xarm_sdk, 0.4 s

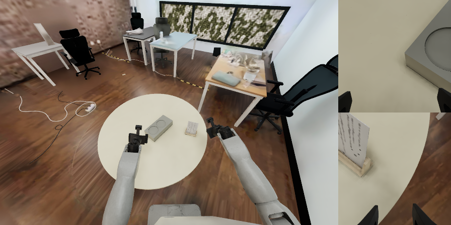R 614 -262 161, 59 9 -80, 36 -92 17, 35. L 588 283 135, 76 8 -64, -2 -99 -14, 89. Base. Camera 159 63 886, 66 -1 -75, -1 -100 1
right.set_servo_cartesian([613.6, -261.8, 160.6, 168.3, -35.1, 28.5])
right.set_gripper_position(331)
left.set_servo_cartesian([588.1, 283.3, 135.2, -167.6, -49.1, -10.5])
left.set_gripper_position(844)
base.move(0.0, 0.0, 0.0)

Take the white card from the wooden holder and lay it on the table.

right.set_servo_cartesian([630.8, -247.0, 168.6, 170.2, -27.3, 36.5])
right.set_gripper_position(338)
left.set_servo_cartesian([586.6, 284.9, 131.6, -167.8, -48.5, -10.3])
base.move(0.1, 0.0, 0.0)
